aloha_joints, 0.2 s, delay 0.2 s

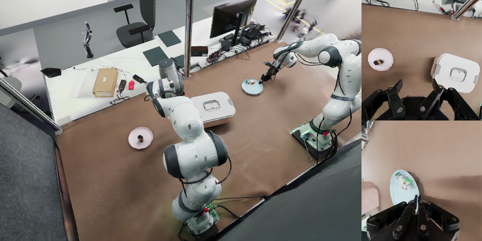R joints -4 31 -9 -116 52 129 -47, 565 -539 32, 4 56 -83, -8 -83 -56, 4. L joints 7 2 -22 -111 -6 116 -15, 551 346 319, 2 -11 -99, 4 -99 11, 85. Camera -68 648 1243, 45 -25 -86, -49 -87 0
[0.117, 0.034, -0.383, -1.940, -0.107, 2.029, -0.268, 0.99, -0.067, 0.535, -0.163, -2.030, 0.907, 2.254, -0.823, 0.04]

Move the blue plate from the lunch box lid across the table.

[0.117, 0.066, -0.380, -1.903, -0.096, 2.005, -0.266, 1.00, -0.063, 0.557, -0.164, -2.014, 0.911, 2.270, -0.824, 0.00]
